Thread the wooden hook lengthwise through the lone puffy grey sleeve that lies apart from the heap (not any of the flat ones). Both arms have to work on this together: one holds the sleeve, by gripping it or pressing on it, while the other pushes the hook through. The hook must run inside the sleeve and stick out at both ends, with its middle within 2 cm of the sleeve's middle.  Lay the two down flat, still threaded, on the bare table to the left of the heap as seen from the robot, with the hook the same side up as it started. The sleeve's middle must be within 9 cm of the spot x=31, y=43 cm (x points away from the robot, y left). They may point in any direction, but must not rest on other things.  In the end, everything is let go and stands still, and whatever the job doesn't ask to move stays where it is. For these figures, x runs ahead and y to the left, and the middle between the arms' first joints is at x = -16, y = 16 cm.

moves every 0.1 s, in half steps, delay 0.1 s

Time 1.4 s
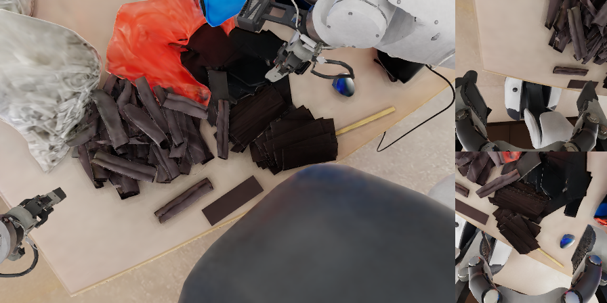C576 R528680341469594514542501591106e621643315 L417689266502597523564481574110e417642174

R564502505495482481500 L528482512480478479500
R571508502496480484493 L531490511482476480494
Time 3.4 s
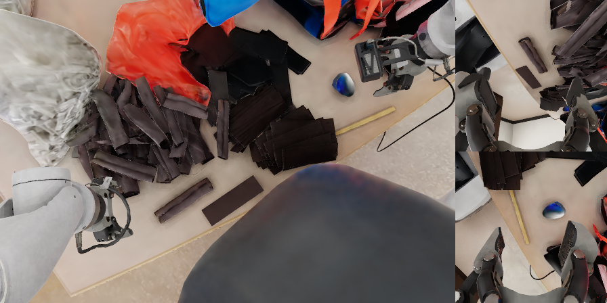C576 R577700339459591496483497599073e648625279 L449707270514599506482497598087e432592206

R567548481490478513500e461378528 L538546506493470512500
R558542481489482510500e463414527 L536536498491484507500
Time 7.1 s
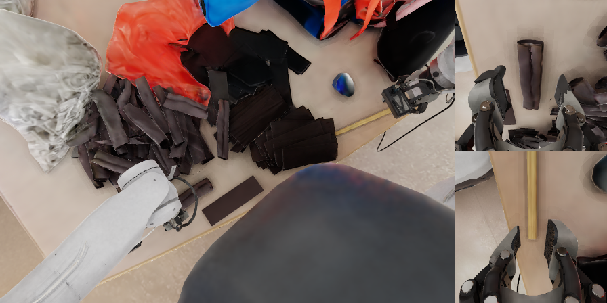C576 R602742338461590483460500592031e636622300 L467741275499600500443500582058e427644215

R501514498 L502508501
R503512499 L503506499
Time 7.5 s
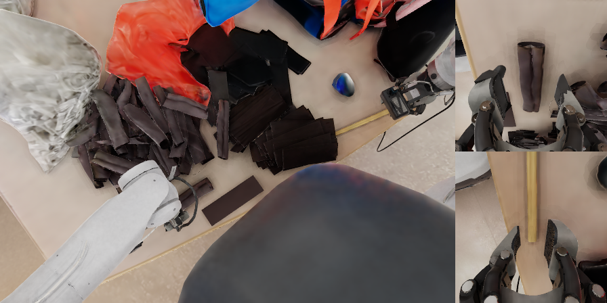C576 R603744338461591483460500592031e636624301 L467742275499600500443500582058e427646214

hold
hold
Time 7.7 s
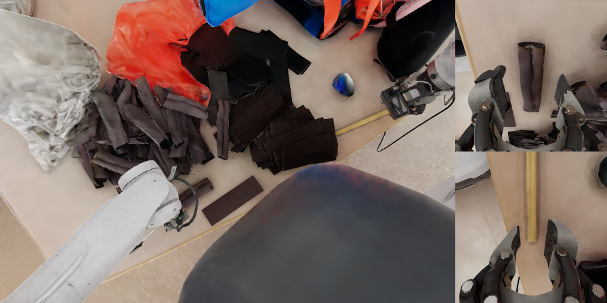C576 R603745338461591483460500592031e636624301 L467742275500600500443500582058e427646214

hold
R498504499 L502506501
R498506499 L500510500
R498506499 L501510498
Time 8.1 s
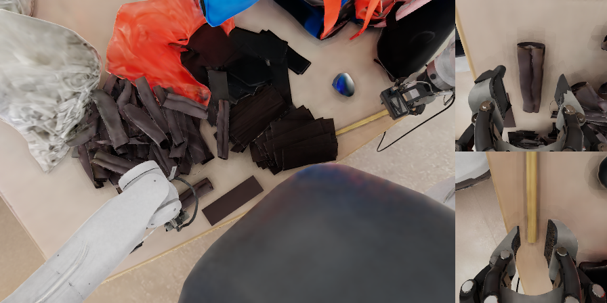C576 R602745337461590483460500592031e636625301 L467743275500600500443500582058e428646214

R500506500 L501512498
R500506500 L500512500
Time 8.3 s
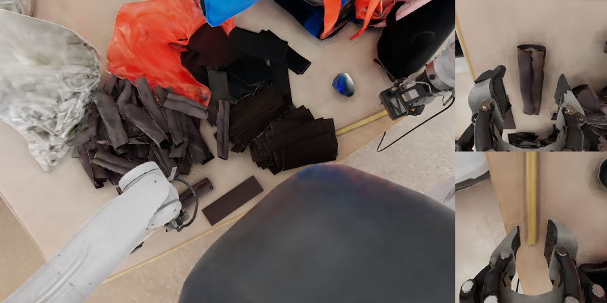C576 R602745337461590483460500592031e636625301 L467744275500600500443500582058e428647215

R501506498 L500512500e501516494
R501506498 L502508501e501516494
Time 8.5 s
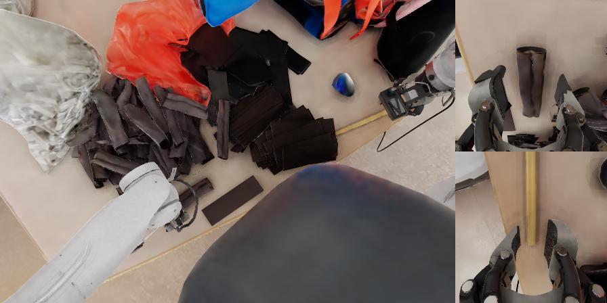C576 R602746337461590483460500592031e636625301 L467746275499600500443500582058e428648214

R501506498 L503508499
R500506500 L498504499
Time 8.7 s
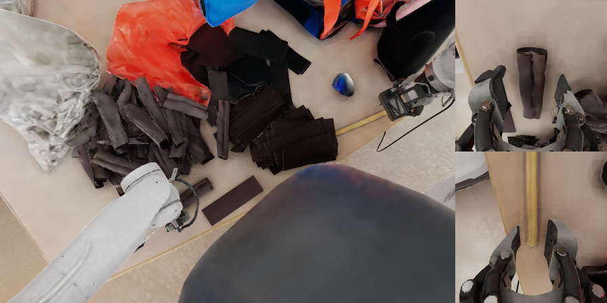C576 R602746337461590483460500592031e636626301 L467746274500600500443500582058e428649214

R500506500
R502506501
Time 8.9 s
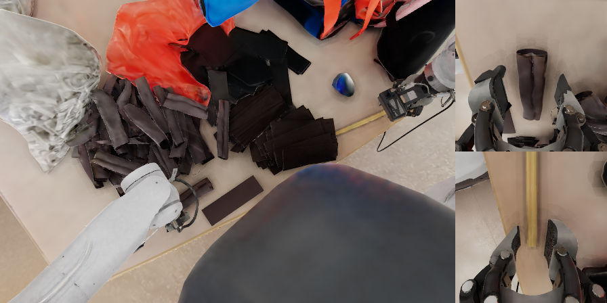C576 R602747337461590483460500592031e636626301 L467747274500600500443500582058e428649214

R502506501
R500506500
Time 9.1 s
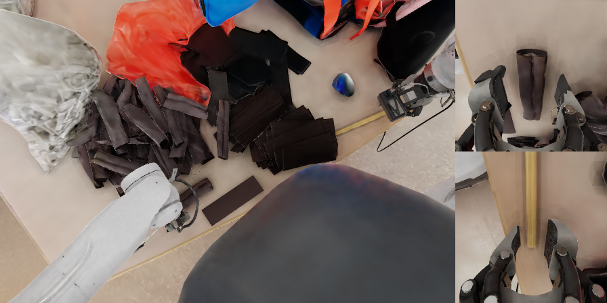C576 R602747337461591483460500592031e636626302 L467747274500600500443500582058e428649214

R501506498
R501506498
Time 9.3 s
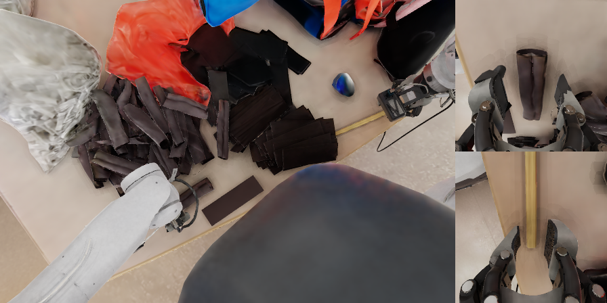C576 R602748337461590483460500592031e636627302 L467747274500600500443500582058e428649214

R501506498
R500500500
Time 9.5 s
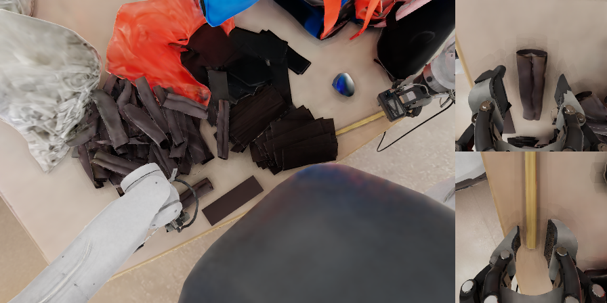C576 R602748337461590483460500592031e636627302 L467747274500600500443500582058e428649214

hold
R500498500
R500496500
hold
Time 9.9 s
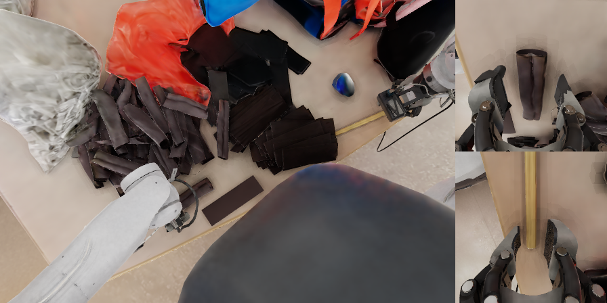C576 R602748337461590482460500592031e636627302 L467747274500600500443500582058e428649214

hold
hold
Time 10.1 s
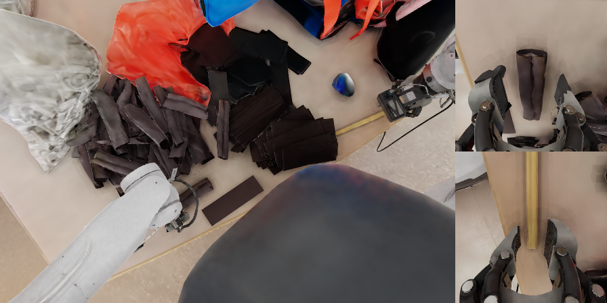C576 R602748337461590482460500592031e636627302 L467747274500600500443500582058e428649214

hold
R499498502500500500470 L500500500500500500460
R499500502500500500470 L500500500500500500460
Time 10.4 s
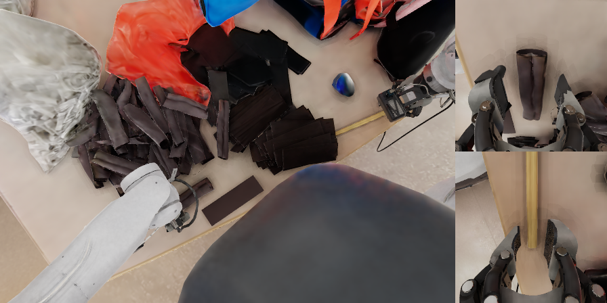C576 R602748337461591482460501592019e636627302 L467747274500600500443500582046e428649214

R499500502502500501482 L500500500500500500460
R499500502502500501490 L500500500500500500470
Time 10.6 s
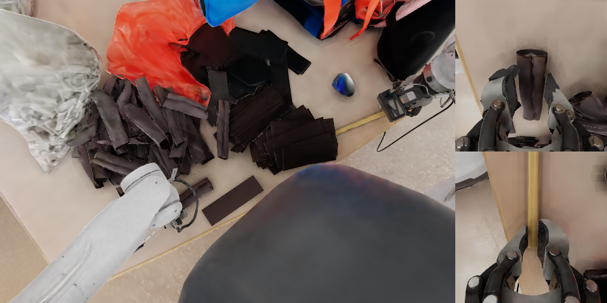C576 R602748337461591483460500592011e636627302 L467747274500600500443500582029e428649214

R501500498500500500490 L500500500500500500471
R501500498500500500490 L500500500500500500472
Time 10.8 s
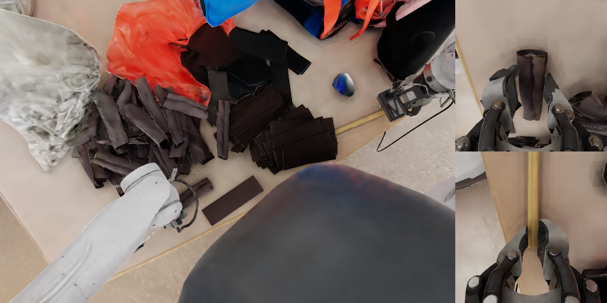C576 R602748338461591483460500591011e636626302 L467747274500600500443500582029e428649214

hold
R507500500 L500496500
R516498500 L500490500
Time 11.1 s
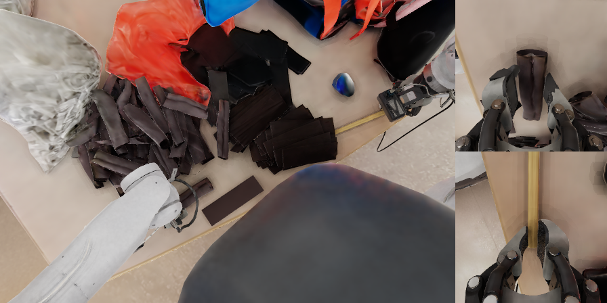C576 R602748337461590483460500591011e636626301 L467746274500600500443500582029e428649214

R536496502 L496476500
R554494504 L490464501
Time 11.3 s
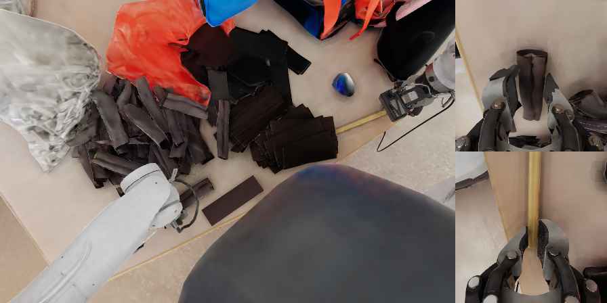C576 R604747338460590483459499591011e636626301 L467745274500600500443500582029e428648213

R568484503 L482458503
R572476503 L479460504
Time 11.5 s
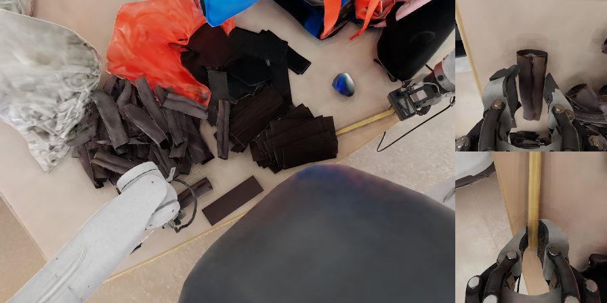C576 R610746338460590483459499591011e636625301 L466741274500600500443500582029e427646213

R562476504 L482468503
R540460498 L480472502
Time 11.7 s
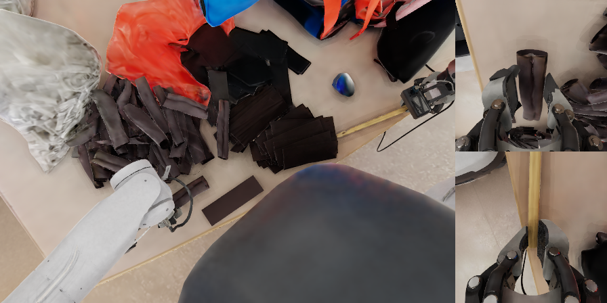C576 R616743338460590483460499591011e636622300 L464738274500600500443500582029e426645212

R523440493 L477472500500502500490
R517432494 L471472502500504500490
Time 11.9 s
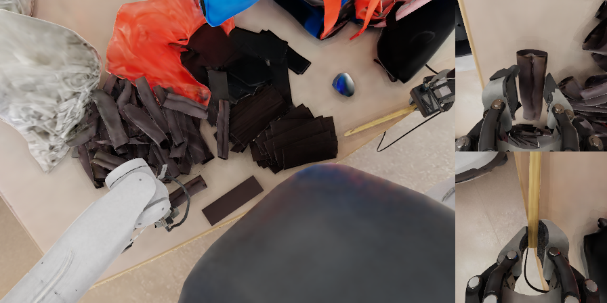C576 R618737337461590483460500592011e636618299 L462735274500600500444500583028e425643210

R494434490500502500490 L471476502499504502490
R472436488 L468478502501506503490
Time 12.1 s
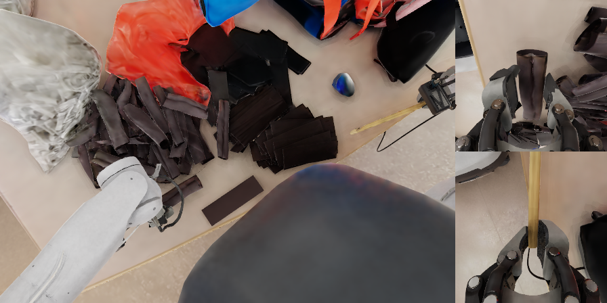C576 R619731336461590483461500592011e636613297 L460733274500600499445501584028e424641209

R459436487500502500490 L468478502502506501490
R453444486 L467478504502506501490
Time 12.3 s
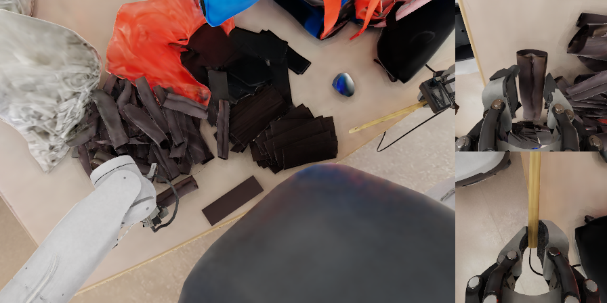C576 R615725335460590483462501592011e636608294 L457731274500600500448500585028e423640208

R443452483 L467480504500506500490
R439458481502502501490e484452484 L466480503500504500490
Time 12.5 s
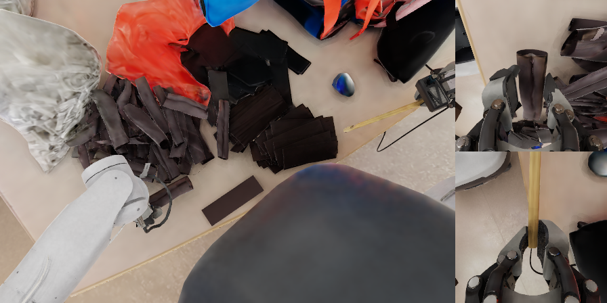C576 R609721333461590483462501593011e635603292 L454729274500600499450500587028e422639207

R437464481e482456487 L464482502502504501490
R440472476 L466484503502506501490
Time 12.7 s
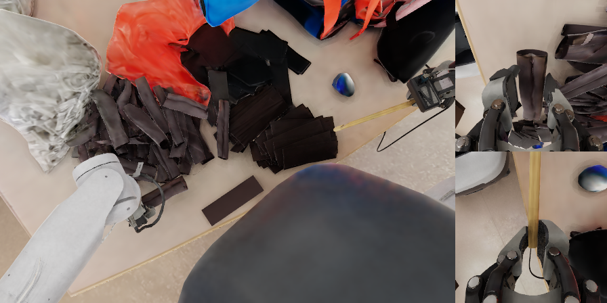C576 R603717331460590484464500593011e634599290 L451728274500600500452500588028e421637206

R434474475 L465484505
R430476477500500500490 L463484504500504500490
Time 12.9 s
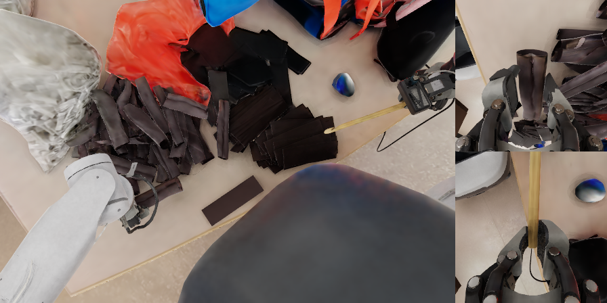C576 R596715329460590484464500593011e633597289 L448726274500600500454500589028e421636204

R429480479 L463486504500506500490
R429484479500500500490e480476502 L463488504502506501490
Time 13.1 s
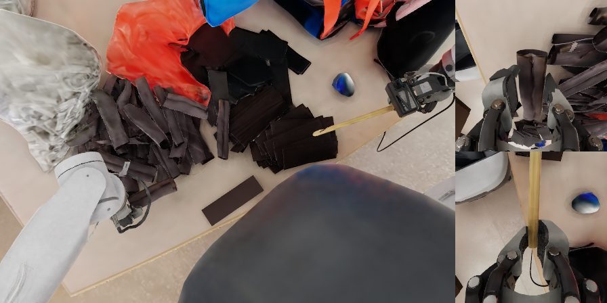C576 R589713327460590484464501593011e632595288 L444725274500600499456501590028e420636203

R457490486e480480507 L476490505
R460496481 L475492504501502503490
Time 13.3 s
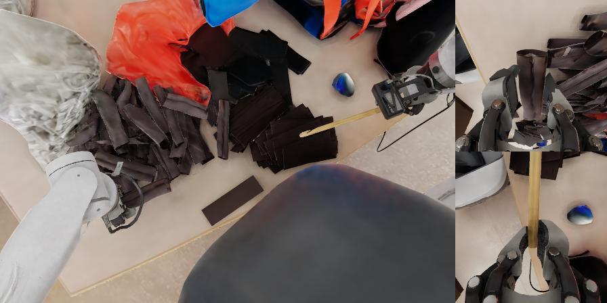C576 R584711325459590484464500593011e631593289 L442725274500600500457500590028e420635203

R447496480 L470490503500504500490
R426494475502500501490 L463488504500504500490
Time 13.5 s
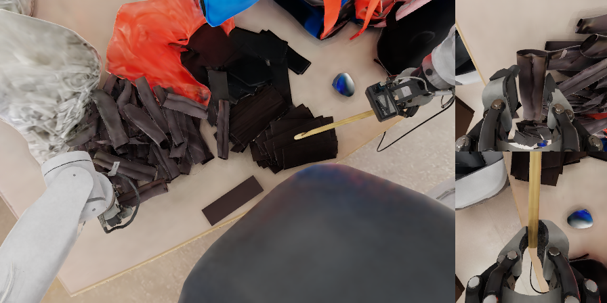C576 R579711324460590485465501594011e630592289 L439724274500600499459501591028e420635202

R455496485 L475492504
R456500481 L476494502502502501490
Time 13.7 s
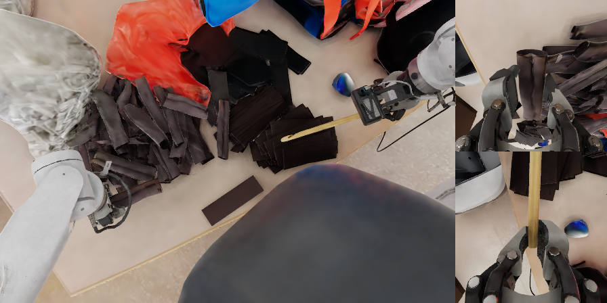C576 R573710322460590485465500594011e629592290 L436723275500600499460500592028e419634201

R444502481 L471492502502506501490e498480499
R426500473499500502490 L461492503501506503490e498476499
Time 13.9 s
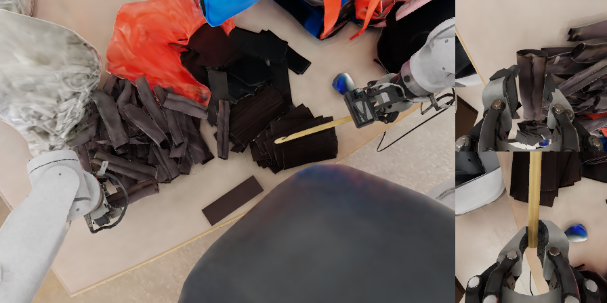C576 R568710321460591486466500594011e629593291 L435723275501600500462500593028e419633201

R453500482 L473492503
R453504482 L476494502500502500490
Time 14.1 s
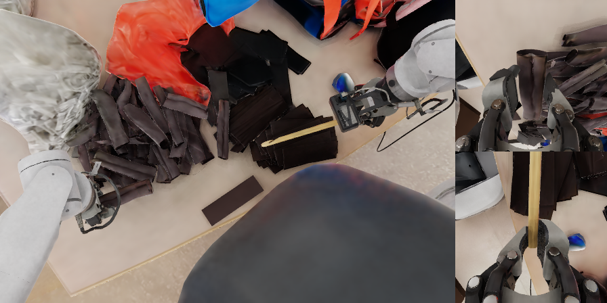C576 R563710318460590486466500594011e628594293 L431722275499600500464500593028e419632201

R441506482 L471496502500506500490
R424506472 L460494502500506500490
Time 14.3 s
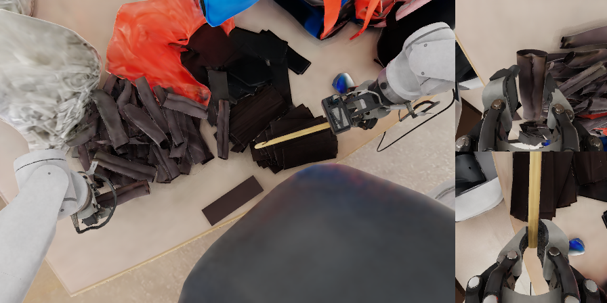C576 R558711317460591487467500594011e628596295 L429721275499600500466500594028e419631201

R452504479 L477498500e501478505
R452506479 L478498501500502500490e502474508
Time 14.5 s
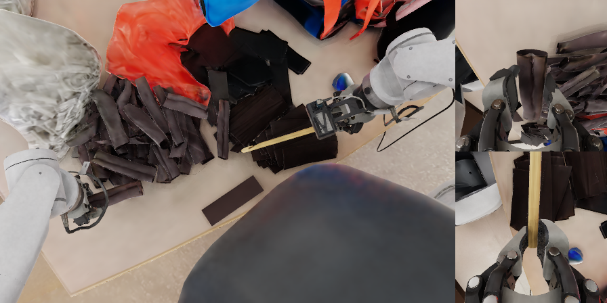C576 R552711315460590486466500594011e628599298 L426722275501600500467500594028e419630201

R441508482500502500490 L474496501500506504490
R424508472 L469496501501506503490
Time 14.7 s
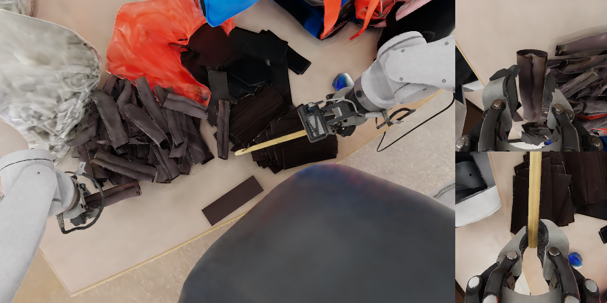C576 R547712314461591487468499595011e628603301 L424721275500600500469500595028e419627201

R452506479 L481496501
R452508479 L483496502
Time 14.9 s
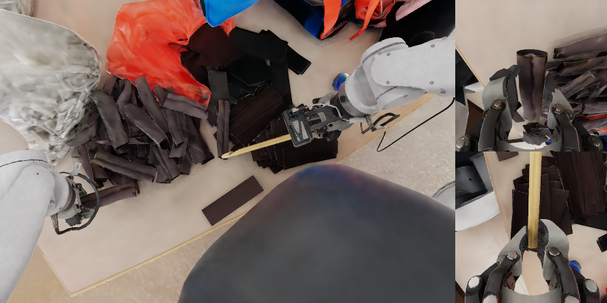C576 R541713312460591487467500595011e628608304 L422721275500600500470500596028e419625202

R442512480 L492498502e508476514
R424510472 L490498501499502502490e508472514
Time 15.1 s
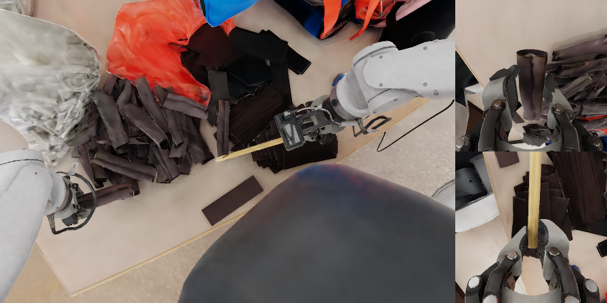C576 R537714311461591488467499594011e628617307 L422721275501600500470500596028e420623203

R449506480495502504490 L487496502
R451510481495504504490 L493498500
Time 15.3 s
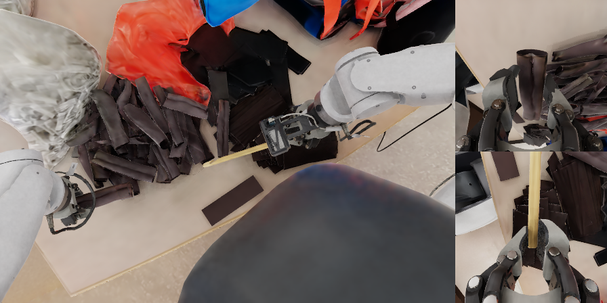C576 R531714309460590486467499594011e627624310 L421721275500600500471500596028e420621204

R442516480
R437522470499498497491 Le510470515
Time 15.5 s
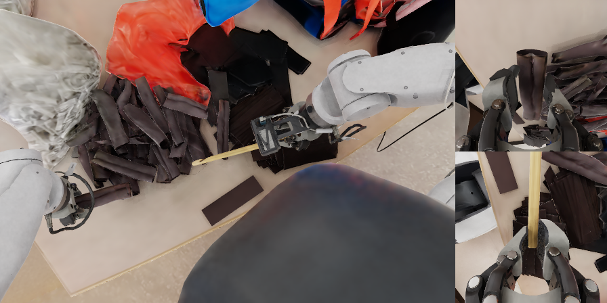C576 R524714308457589487470499595011e621621314 L421721275500600500471500596028e421620205

R468518479501498494490 Le514464520
R466516483 L495494501
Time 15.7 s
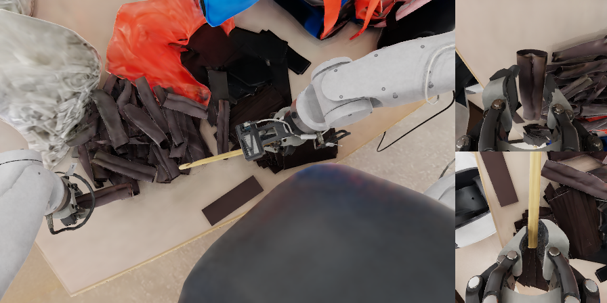C576 R520716305459590487469500595011e612617319 L421721275500600500472500596028e421618206

R454512484
R452512483
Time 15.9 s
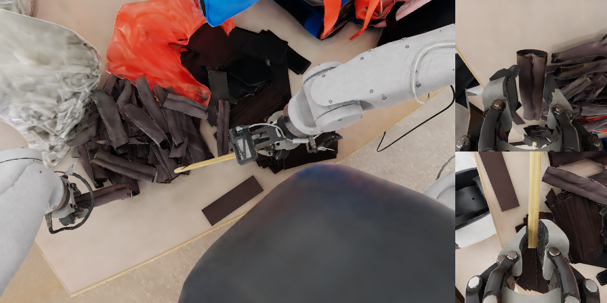C576 R515717304459590487470500595011e606615321 L421721275499600500472500596028e422617206

R462512485e448502518 Le515468518
R471510490e462506513 Le517464522
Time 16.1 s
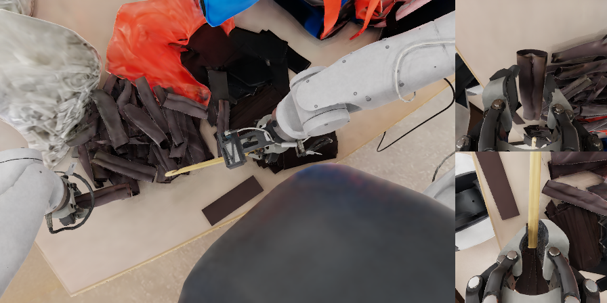C576 R511718303459590487469500595011e600614323 L421721275501600500471500596028e423616207

R476508490 L494496499
R479506492
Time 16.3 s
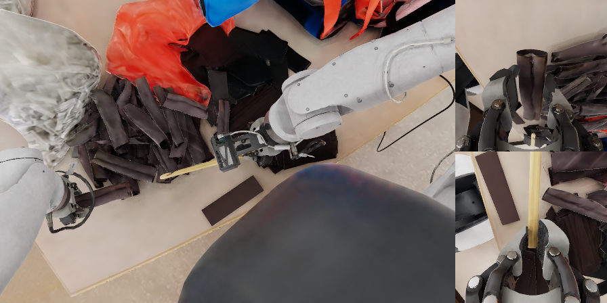C576 R509719302459591487469500595011e597615324 L421721275499600500472500596028e424614208

R482504494
R486502496 Le517472519
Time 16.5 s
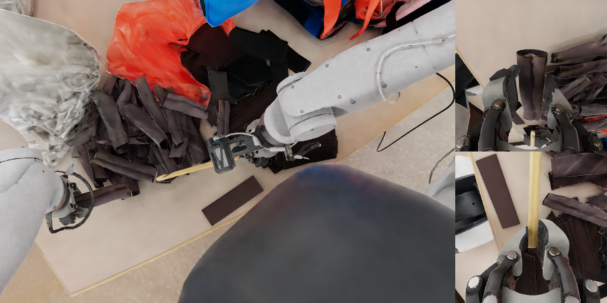C576 R507719301460591487469500595011e594615325 L420721275499600500471500596028e424613209

R486502496 Le519468523
R486502496 L494498499
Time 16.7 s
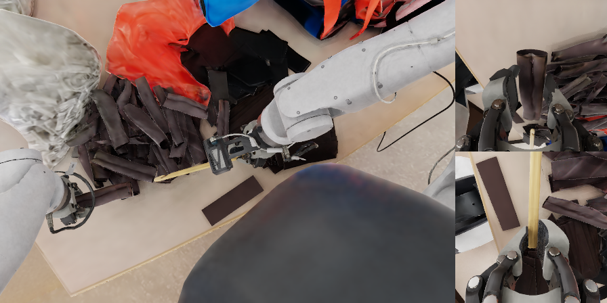C576 R506719301460591487469500595011e593615325 L421721275499600500472500596028e425611210

R486504496
R489502498
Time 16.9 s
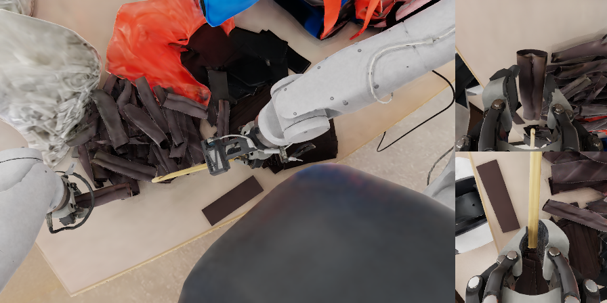C576 R505720300460591487469500595011e591615325 L421721275499600500472500596028e426610211

R494502499 Le514480515
Le514480515
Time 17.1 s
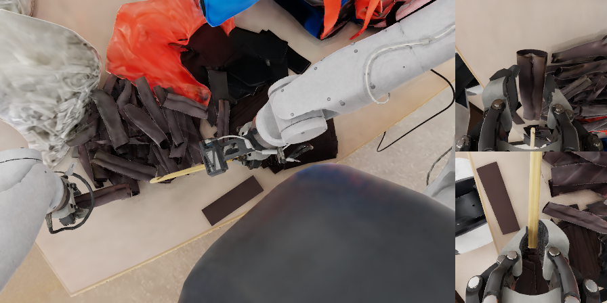C576 R504720300460591487469500595011e591615325 L421721275500600500471500596028e426610212

L497496501
hold
